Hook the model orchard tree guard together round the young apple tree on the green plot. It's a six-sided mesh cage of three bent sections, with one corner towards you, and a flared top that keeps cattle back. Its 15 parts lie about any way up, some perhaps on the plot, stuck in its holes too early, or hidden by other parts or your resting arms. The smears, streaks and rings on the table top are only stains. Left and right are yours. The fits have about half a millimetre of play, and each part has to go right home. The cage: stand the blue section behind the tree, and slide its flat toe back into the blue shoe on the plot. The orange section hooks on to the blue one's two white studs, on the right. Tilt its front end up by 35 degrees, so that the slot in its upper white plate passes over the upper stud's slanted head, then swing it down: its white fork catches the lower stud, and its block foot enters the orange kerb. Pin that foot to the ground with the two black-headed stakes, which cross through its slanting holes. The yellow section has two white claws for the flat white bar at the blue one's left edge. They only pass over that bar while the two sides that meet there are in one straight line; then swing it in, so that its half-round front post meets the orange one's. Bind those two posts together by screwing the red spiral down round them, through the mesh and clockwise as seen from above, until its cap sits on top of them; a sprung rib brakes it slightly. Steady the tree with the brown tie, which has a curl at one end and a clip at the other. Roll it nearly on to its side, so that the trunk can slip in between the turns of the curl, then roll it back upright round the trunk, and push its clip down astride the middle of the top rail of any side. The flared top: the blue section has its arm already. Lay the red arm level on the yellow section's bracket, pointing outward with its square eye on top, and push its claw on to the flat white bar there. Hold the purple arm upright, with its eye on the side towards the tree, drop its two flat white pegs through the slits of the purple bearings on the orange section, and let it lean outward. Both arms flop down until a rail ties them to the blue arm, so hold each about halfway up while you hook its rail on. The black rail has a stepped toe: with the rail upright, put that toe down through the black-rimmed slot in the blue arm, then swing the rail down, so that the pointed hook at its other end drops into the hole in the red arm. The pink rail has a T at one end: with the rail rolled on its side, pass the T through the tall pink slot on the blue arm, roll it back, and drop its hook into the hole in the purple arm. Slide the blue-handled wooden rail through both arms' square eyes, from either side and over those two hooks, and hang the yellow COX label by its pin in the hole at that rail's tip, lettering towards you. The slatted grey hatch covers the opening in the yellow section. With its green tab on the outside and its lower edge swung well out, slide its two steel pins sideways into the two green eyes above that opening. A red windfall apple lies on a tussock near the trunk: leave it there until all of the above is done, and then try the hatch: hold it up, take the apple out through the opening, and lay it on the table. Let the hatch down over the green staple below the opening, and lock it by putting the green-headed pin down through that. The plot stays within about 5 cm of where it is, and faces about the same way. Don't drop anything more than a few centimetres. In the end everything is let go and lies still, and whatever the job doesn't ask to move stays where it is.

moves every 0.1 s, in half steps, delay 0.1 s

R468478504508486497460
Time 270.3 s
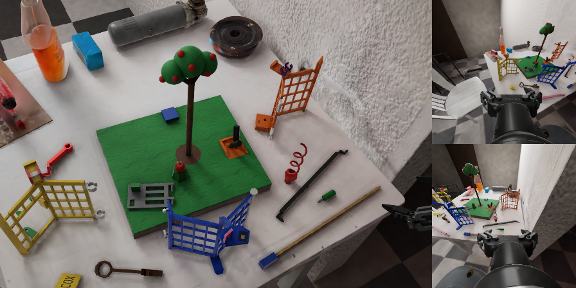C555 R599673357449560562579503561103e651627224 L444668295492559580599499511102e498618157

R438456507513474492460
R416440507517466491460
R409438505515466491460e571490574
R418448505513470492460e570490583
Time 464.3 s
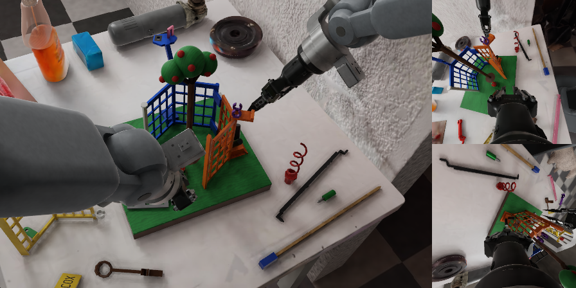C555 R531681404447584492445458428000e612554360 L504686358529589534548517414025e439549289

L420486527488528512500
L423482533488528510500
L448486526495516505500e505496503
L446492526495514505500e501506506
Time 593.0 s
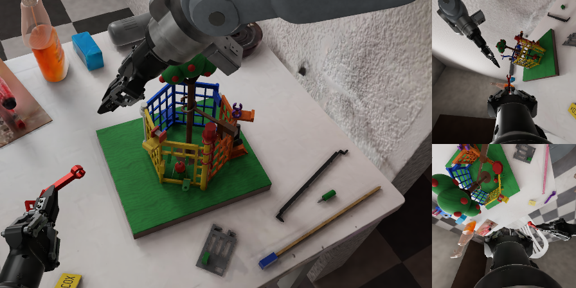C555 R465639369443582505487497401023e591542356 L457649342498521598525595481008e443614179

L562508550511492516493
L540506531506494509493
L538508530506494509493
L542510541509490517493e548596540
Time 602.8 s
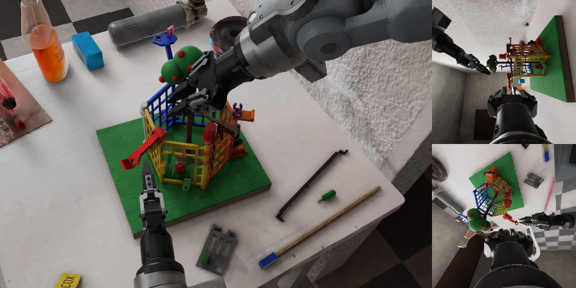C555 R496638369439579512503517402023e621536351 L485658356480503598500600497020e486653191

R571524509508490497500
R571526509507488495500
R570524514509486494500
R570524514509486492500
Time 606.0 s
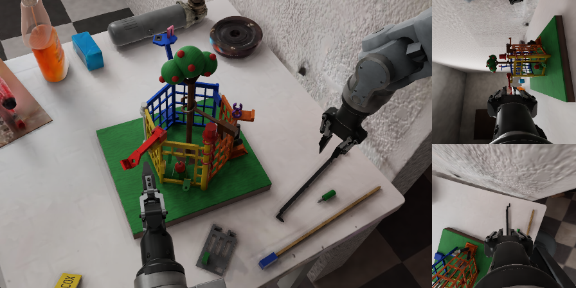C555 R576692388495600503572505431023e626546354 L485658355480503598500600497020e486653190

R511510502
R511510502499498496500
R511510502499498496500e479496506
R506508501e480496504
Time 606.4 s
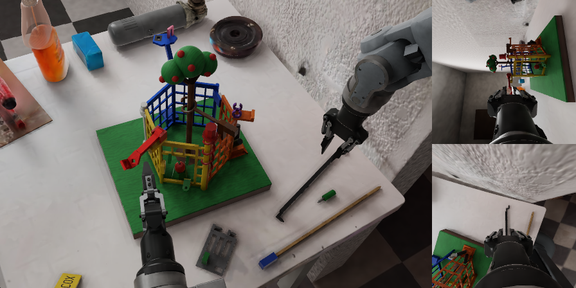C555 R578694388498600502573503432023e624547355 L485658355480503598500600497020e486653190

R504504501
hold
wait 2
R498522500
R498538500
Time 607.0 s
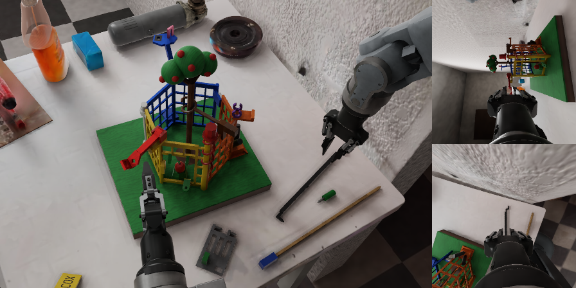C555 R578696389498600503573503432023e622547356 L485658355480503598500600497020e486653190

R499536496
R498528500
R496526503502500500500
R498524500
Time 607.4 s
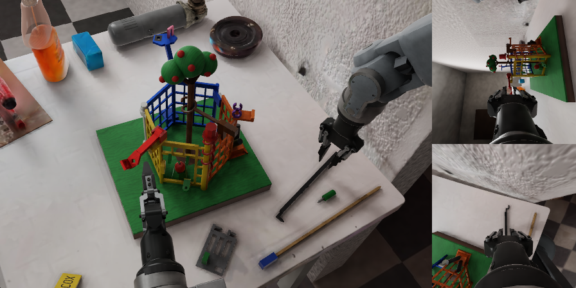C555 R578703388498600503573503431023e620552358 L485658355480503598500600497020e486653190

R498516498
R498514500
R496514503e485504505
R498514500e483502505
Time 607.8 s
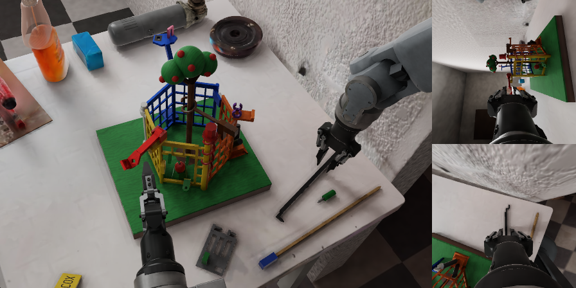C555 R578705388498600503573504431023e619553359 L485658355480503598500600497020e486653190

R502512500
R504510499
R500506500
R500506500
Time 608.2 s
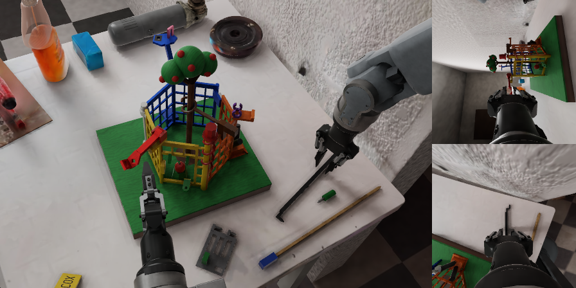C555 R578707389498600503573503432023e617554360 L485658355480503598500600497020e486653190

R500504498500500502476
R500504498500500502476
R501504496500500500485
R501504496500500500492
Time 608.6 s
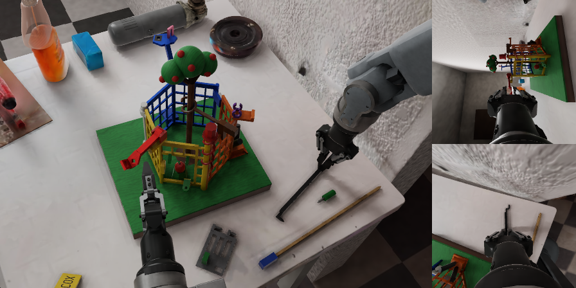C555 R578708389497600504573504431009e617554360 L485658355480503598500600497020e486653190

R501504496500500500492
R501504496500500500492e490500502
R501504496e490500502
R501504496
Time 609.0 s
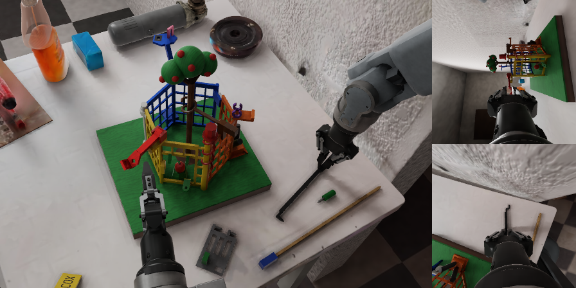C555 R578707389497600504573504431009e617554360 L485658355480503598500600497020e485652190

R501504496
R501504496
R501504496
R501504496
R501504496
R501504496
R501476496 L491480475491512498500
R501448496 L482462448483526495500
R482432491499500506492 L477442443485528497500
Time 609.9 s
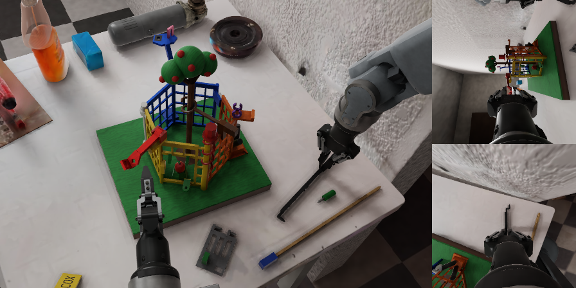C555 R578703388498600504573504431009e618551358 L483656350489510599502599490020e479647186

R466436480497502515492 L485444452489524496500
R462444472495504517492 L488456457489522496500
R456446473497504519492 L494462467489520496500
R450448471498504523492 L497464472489520496500
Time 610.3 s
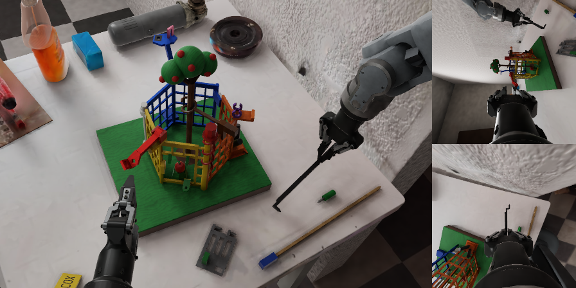C555 R571692385487599502570510430009e625544354 L481648341506519598504598481020e465633177

R447448467496504523492 L499464474491522494500
R470468479497502515492 L499478484493514497500
R466466482499502514492 L502482491493512497500
R457456475497504519492 L515478491490518492500
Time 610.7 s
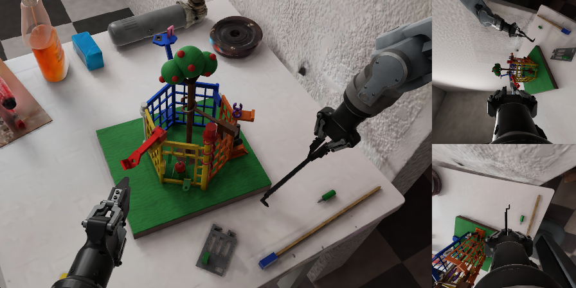C555 R563683379473596500566518427009e633541350 L482642337521525595507596473020e456625175

R445446467496502523492 L513472492491522494500
R466466480499502514492 L505482495493514497500
R468468480499502514492 L501484496493512497500
R457458475497504519492 L511478492490516492500
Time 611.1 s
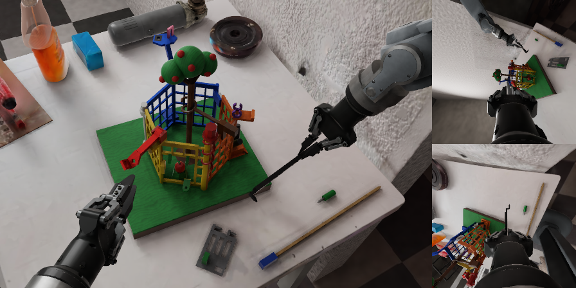C555 R555676375462592499562525425009e639540346 L485638335533529590508594466020e450621177

R447446469496504523492 L511470494490518490500
R466466480499502514492 L504482497495512495500
R468466480499502514492 L502484498495510495500
R457456475497504519492 L509478494490514488500
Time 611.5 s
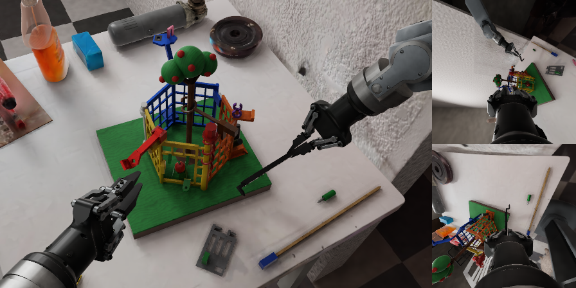C555 R549669371453588499557530424009e644541344 L487634334543531585511591461020e444618180

R447446469498504523492 L509470496488518488500
R468466480499500514492e528512489 L500484500493510495500
R467466478499500514492e528516489 L493492505493508493500
R457458475498504521492 L499492506489512486500
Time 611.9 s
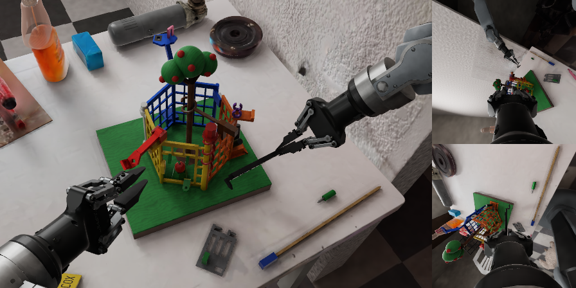C555 R541661367442582499552536422009e649542341 L489629333554532578514588454020e437613185

R449448465496504523492 L492490514487512486500
R469466477497502515492 L492498510491506494500
R468466480499502514492 L491496508490506492500
R459456475497504519492 L499490506487510484500
